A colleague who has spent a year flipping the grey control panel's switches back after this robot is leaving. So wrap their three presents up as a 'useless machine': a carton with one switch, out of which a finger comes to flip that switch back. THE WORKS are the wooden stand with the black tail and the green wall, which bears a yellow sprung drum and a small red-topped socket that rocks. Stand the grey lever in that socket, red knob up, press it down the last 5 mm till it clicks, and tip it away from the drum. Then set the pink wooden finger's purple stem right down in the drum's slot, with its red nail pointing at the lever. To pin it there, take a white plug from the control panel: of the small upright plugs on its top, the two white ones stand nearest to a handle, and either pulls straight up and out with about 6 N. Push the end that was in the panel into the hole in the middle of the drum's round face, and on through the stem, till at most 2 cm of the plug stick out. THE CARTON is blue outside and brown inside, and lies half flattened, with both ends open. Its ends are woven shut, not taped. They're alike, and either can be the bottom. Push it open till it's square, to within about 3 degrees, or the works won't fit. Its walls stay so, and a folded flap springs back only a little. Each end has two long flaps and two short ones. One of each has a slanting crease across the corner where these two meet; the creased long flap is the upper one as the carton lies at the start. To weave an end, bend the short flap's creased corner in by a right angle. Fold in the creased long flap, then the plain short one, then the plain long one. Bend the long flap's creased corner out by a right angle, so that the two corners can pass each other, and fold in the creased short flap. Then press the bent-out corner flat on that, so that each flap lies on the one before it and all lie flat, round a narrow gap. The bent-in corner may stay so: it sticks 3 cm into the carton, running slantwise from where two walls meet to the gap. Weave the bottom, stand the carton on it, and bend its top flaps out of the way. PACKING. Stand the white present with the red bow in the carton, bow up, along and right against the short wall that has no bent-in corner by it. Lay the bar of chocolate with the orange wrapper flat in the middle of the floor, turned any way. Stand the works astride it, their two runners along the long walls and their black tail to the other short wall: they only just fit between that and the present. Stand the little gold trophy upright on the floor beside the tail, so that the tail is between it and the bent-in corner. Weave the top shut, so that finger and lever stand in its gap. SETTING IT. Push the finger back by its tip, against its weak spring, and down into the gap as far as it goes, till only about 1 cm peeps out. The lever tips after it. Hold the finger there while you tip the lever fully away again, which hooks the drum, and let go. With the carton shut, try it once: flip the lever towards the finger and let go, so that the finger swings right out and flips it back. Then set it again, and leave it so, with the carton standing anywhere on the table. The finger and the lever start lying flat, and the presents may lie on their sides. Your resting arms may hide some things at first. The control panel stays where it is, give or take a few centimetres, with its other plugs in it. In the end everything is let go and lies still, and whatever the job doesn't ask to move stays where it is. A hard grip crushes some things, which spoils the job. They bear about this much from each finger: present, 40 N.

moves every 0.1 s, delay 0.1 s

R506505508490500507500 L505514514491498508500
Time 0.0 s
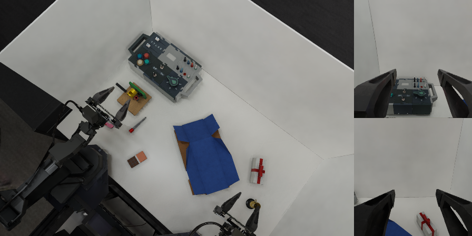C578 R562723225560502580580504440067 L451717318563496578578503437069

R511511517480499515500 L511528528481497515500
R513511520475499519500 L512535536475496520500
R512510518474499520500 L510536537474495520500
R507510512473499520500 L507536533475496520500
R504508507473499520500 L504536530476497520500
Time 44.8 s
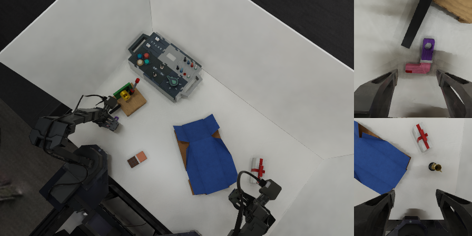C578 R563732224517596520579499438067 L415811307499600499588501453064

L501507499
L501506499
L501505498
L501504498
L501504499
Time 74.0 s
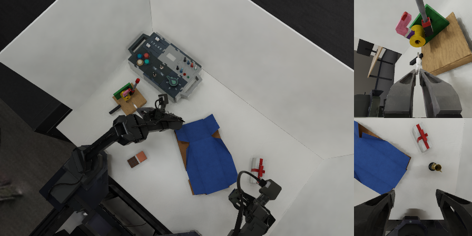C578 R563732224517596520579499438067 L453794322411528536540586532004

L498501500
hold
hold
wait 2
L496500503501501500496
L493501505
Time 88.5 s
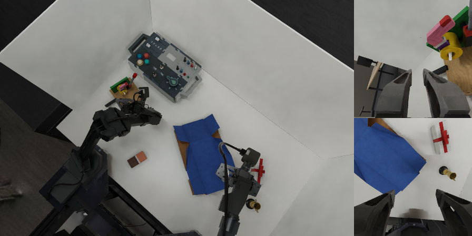C578 R554745245511599504588492453067 L428784331414524545540586531017

R462529541491488497478 L442493482
R459530536491488496467 L447499491
R457531534491489496479 L450505502
R455531530492489495488 L467506505
R454531527493489494500 L483505502
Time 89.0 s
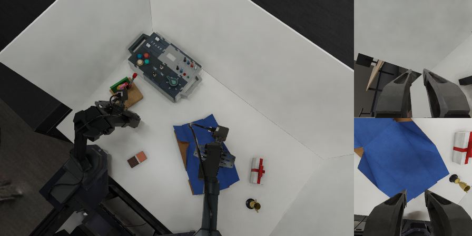C578 R537760261516598490594482470028 L406782328414524545541586532017

R452531523494489494500 L495503500
R451531520494489494500 L497503499
R450532516494489493500 L497502499
R450533513495489492500 L497502499
R467519509498493495500 L498502499
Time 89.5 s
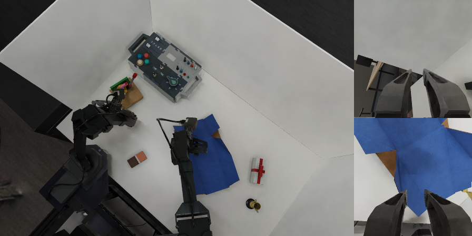C578 R517777270526595482595471489027 L404783328414524545541586532017

R484504505500496497500 L498502499
R498495504 L498502499
R501493503 L499502499
R501493503 L499501499
R501493503
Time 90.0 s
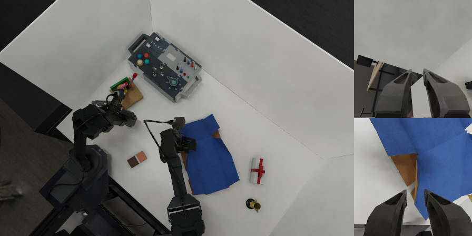C578 R510781271531593481595468495027 L404783328414524545540586531017

R501494502
R500495502
R501495501
R500496501
R500496501
R500497501
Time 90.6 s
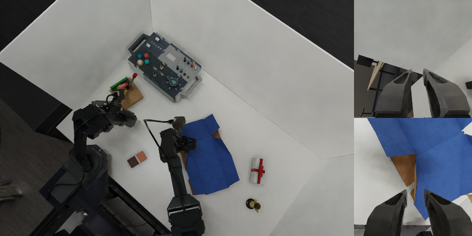C578 R510781271531593482594467494027 L404783328414524545540586531017

hold
hold
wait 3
R502510496500501503500
R505520493499502505500
R508526491499502504500
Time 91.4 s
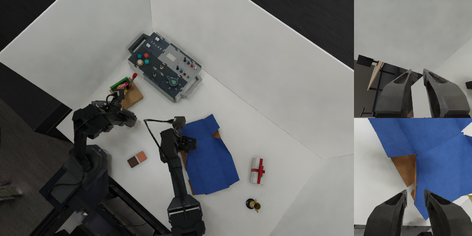C578 R510781271529594483595469493027 L404783328414524545540586531017

R510528491
R506521493
R503514493
R502512493496500500474
R501511493496499500474
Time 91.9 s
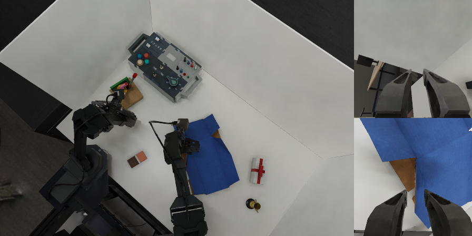C578 R512786271526595484596472491020 L404783328414524545540586531017

R502510494497499500486
R501510494497500500500
R501509495497500500500
R501506496
R500503494499491500498
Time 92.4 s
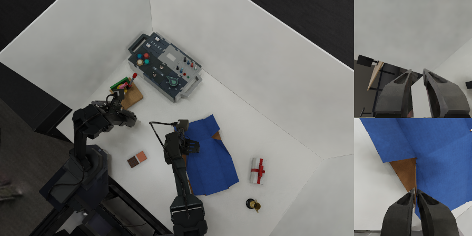C578 R513788270527595482596472492002 L404783328414524545540586531017

R498500491499483500498
R498497490501477500498
R495493492502475500498
R494492493503474501498
R494492494503475501498
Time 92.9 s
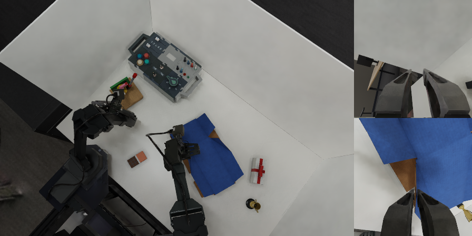C578 R514790265530594487594472518002 L404783328414524545540586531017

R497492494503476501498
R498493495502477502498
R498494498498486512498
R499494502493495521498
R503494504489503527498
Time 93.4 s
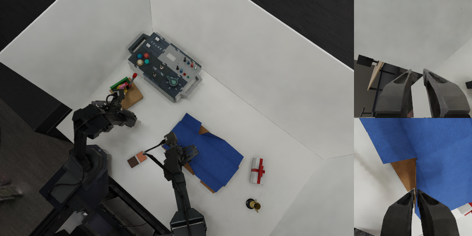C578 R513790261525597493586482548002 L404783328414524545540586531017

R505493507488507530498
R503497507487508531498
R501497507486508531498
R501497507487507530498
R500497507488506528498
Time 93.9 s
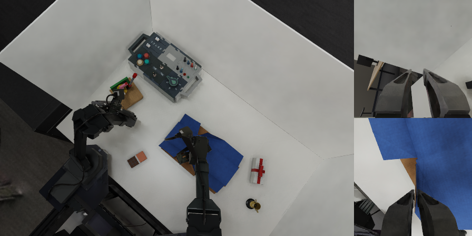C578 R516790262481594472587530539002 L404783328414524545540586531017

R499496506492504519498
R497496505496501511498
R496495506500499505514
R496496506501499503512
R497496505502499502509
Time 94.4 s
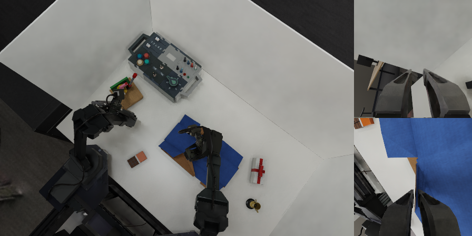C578 R517790262460584463581551530008 L404783328414524545540586531017

R497496505
R497496505
R498497504
R506484508
R514471514
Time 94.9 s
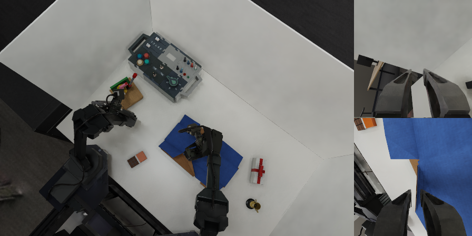C578 R517789263459584464580552531013 L404783328414524545540586531017

R512476510
R508488504
R504497501
R501498501
hold
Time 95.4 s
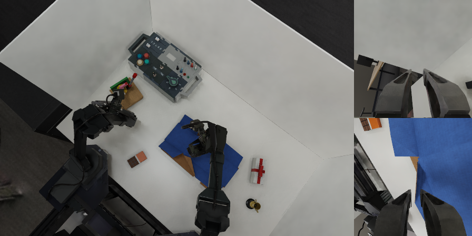C578 R520782266459584464579552532013 L404783328414524545540586531017

hold
hold
R522504496508498500500 L518496490499500500500
R544509492516496500500 L536491479498499500500
R560511484521495499500 L535496475489498501500
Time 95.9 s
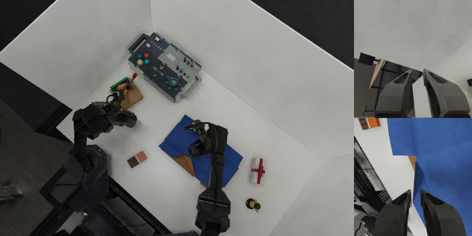C578 R523783266460585467578551537013 L405782325413524543538587530017

R565511479522495498500 L524502476481496501500
R560510473521493495500 L508509478474493501500
R556510471520491493500 L502512479471493500500
R553510466518490492487 L501514479470493498500
R552510462516490491487 L501515479470493497500
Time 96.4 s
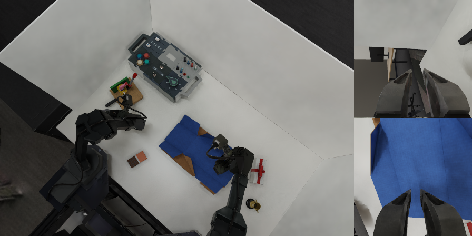C578 R550788256467594492574531559009 L412785315409532527533594497017

R549510457514489488500 L504515479469494495500
R546510454513489487500 L506516480469495494500
R536516459510490488500 L508516480470496492500
R527522464508492490500 L509516479470496491500
R510536479504495494500 L511516479470497489500
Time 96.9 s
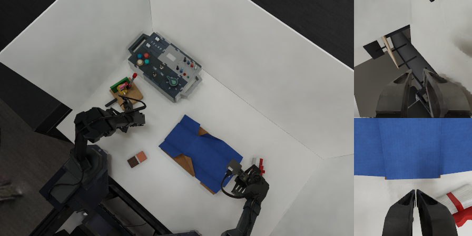C578 R571792240484598509566504575000 L412791305411545501540580455017

R498546492501498498500 L513516480470497488500
R492537497 L516515481471498486500
R491522497 L518515481471498484500
R491511496 L520514483473499482500
R491509495498498502500 L521513484474500480500
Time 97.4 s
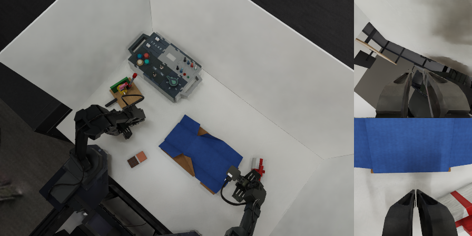C578 R574803238489599513564498576000 L417797295420555475552541425017

R491508495498498502500 L524513486475501478500
R491508495498499502500 L526513486476501478500
R493505498 L528512488478502476500
R495504498 L529511490479502474500
R498502499 L531510492481502473515
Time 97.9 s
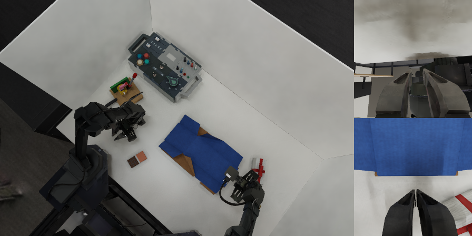C578 R572805237487599511563500577000 L426802288439564453554490416017

L533509494482502472515
L534509496484503470527
L535508498486504469521
L537507502489504468512
L537506503491504468500
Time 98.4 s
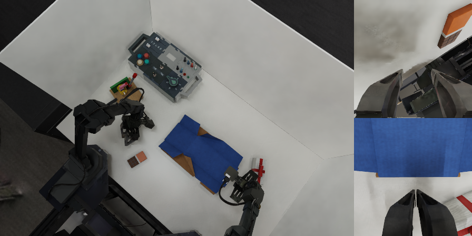C578 R571805237487599511563500577000 L439805285465570437534447422047

L538505506493504467500
L538504508495504467500
L539502512497504466500
L539501515499504466500
L539500518502504466500
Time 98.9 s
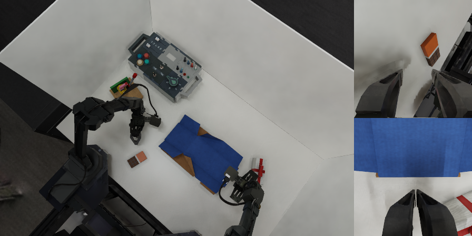C578 R571805237487599511563500577000 L453807287495572431495431428047

L539499520504504466500
L539498523507504466500
L537497525508504466500
L537496529511503467500
L535495531513502468500
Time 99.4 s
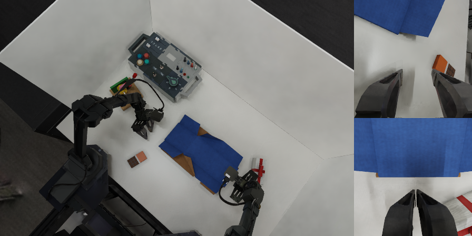C578 R571805237487599511563500577000 L468806294526571435456448426047

L534494534516502469500
L533493537517502470500
L533497531516501474500
L532502523514500479500
L535514506509500487500
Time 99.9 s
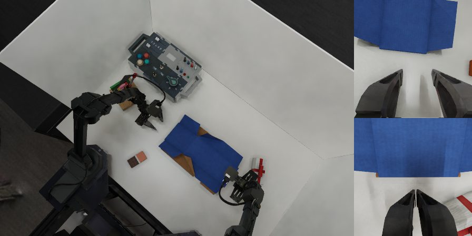C578 R571805237487599511563500577000 L480805306553567447438489423047

L537524491505499493500
L528518489503500497500
L517508494
L509500503
L506498505
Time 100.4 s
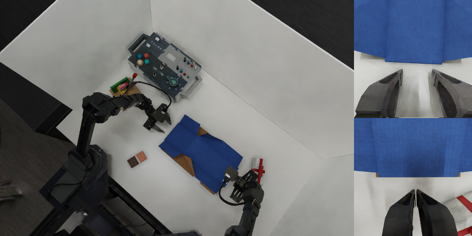C578 R571805237487599511563500577000 L489812303558565451437497422047

L505498504
L505498504
L504498503
L503499502
L501499501
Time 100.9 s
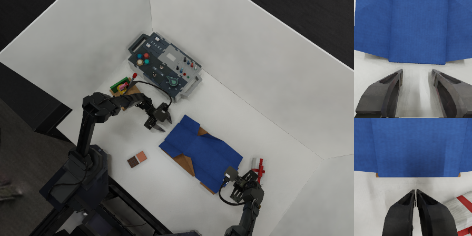C578 R571805237487599511563500577000 L490812304559565452438499422047

L501500501
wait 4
R495500503 L504504494
R491501507 L509508489
R487500509 L512509486
R484499511500499500500 L512508485
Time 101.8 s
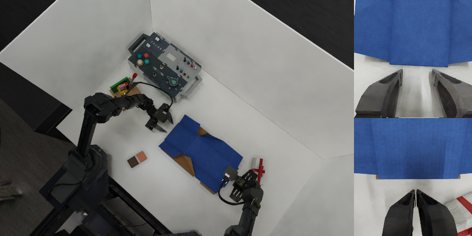C578 R570805237487599511563500577000 L492813303559565453438500422047

R483492512 L507505491
R482485513 L502503496
R483479515
R482476515
R479476519
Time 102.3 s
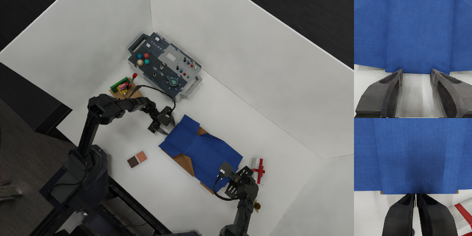C578 R565802241487599510564501577000 L495814300559565452438499422047

R477475522 L500501498
R475478525501497500500 L500501498
R472480527502497500500 L500501498
R470483528502497500500 L500501498
R470484527502498500500 L500501497
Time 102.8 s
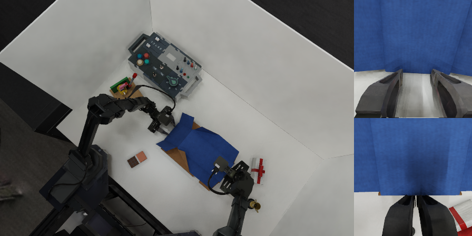C578 R558795246487599509564502577000 L495814301559565453438499422047

R480488520 L500501497
R483489519 L501500496
R485490518 L500501496
R484490519 L500501496
R487492515 L500501496
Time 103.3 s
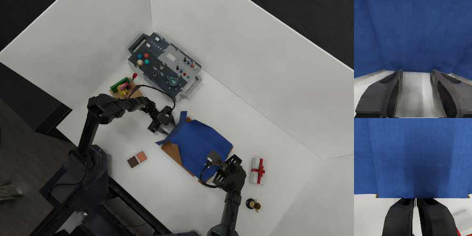C578 R550792252486599509564502577000 L495814301559565453438500421047

R490493513 L501500497
R491494513 L500501497
R490495513 L500501497
R489495513 L500501497
R490496513 L500501497
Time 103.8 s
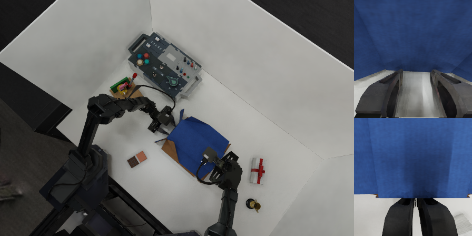C578 R547791255487599509563501577000 L495814301560565453438500421047

R489496513 L500501497
R492497511 L500501497
R494496509 L500501497
R496497508 L500501497
R496497508 L500501497
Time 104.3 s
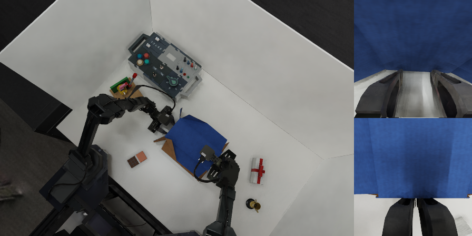C578 R545791257487599509563501578000 L495814301559565453438500421047

R496497507 L499501497
R497496507 L499501498
R497497506
R498498504
hold
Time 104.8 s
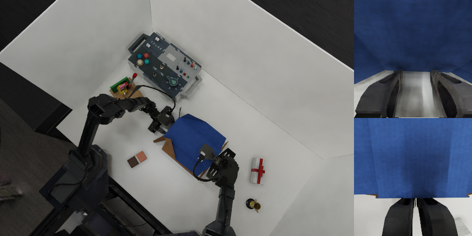C578 R544790258487599510563500578000 L495814301559565453438500421047

hold
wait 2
R505493495
R511486491
R509471493
R507458498
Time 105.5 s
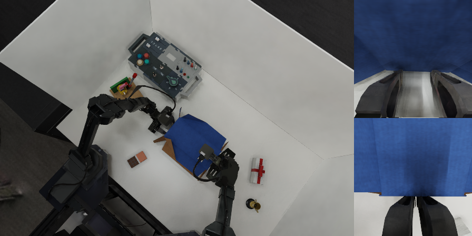C578 R544788258486599509562501578000 L495814300559565452438500422047

R497463511503500501500
R487473520503500502500 L499500502
R478485527503500503500 L499500502
R473492530503500503500 L499500502
R478498525503500503500
